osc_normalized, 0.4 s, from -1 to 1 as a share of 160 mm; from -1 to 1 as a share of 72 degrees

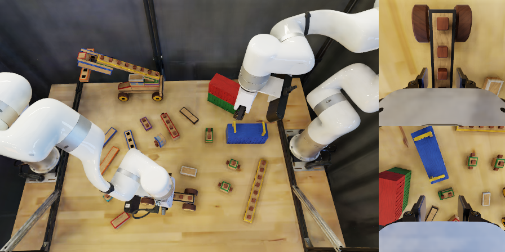R 59 -239 258, 0 3 -100, -93 37 1, 51. L -180 24 46, 2 -4 -100, 98 -17 3, 48. Camera -350 -63 988, 44 0 -90, -4 -100 -2

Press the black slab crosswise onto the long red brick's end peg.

[0.293, 0.432, -0.477, -0.004, -0.002, -0.134, -0.11, 0.011, 0.051, 0.174, 0.000, 0.000, 0.000, -0.11]
